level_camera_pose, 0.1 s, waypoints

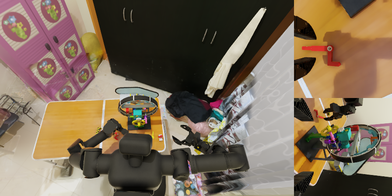R 241 1194 439, -73 26 63, 65 0 76, 105. L -273 1450 524, -17 98 10, -52 -1 -85, 40. Camera 1521, 2 85 52, 100 -2 0
R560798360427526563565500576105 L432862381483598510448499415040

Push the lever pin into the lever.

L429860383497600502448501414046
